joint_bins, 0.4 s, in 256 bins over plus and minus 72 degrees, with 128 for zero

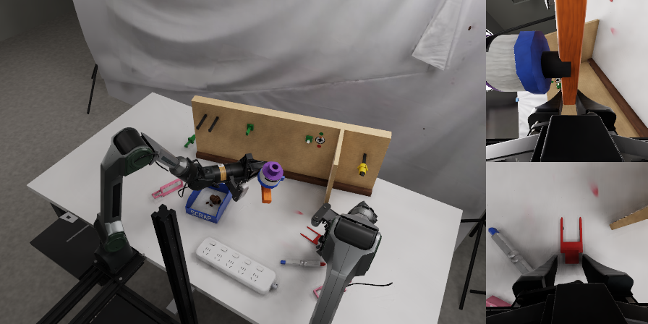R joints -14 118 -70 29 46 -96, 377 -201 18, 6 35 -93, 98 -19 -1, 45. L joints -22 109 -46 20 -51 95, 424 55 172, 78 -61 -15, 6 30 -95, 22. Camera -314 -331 1018, 60 38 -70, 53 -85 0

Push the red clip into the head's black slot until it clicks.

128 128 128 128 128 129 0 128 128 128 128 128 128 0
